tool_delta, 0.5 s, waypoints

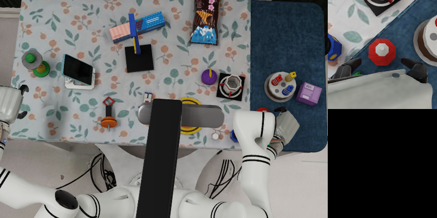R 373 1396 245, -34 87 37, 73 0 69, 67, tips -3 59 131, -2 144 138, -12 91 82, -30 90 78, -49 95 76. L -448 1264 277, 30 93 22, 11 -26 96, 62, tips 16 57 135, 17 136 142, 22 87 83, 39 88 76, 57 95 71. Camera 1449, 0 98 20, 100 0 0

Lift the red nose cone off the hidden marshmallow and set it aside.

R500500534500500500499t500500500i500500500 L500500500500500500506t500500500i500500500m500500500
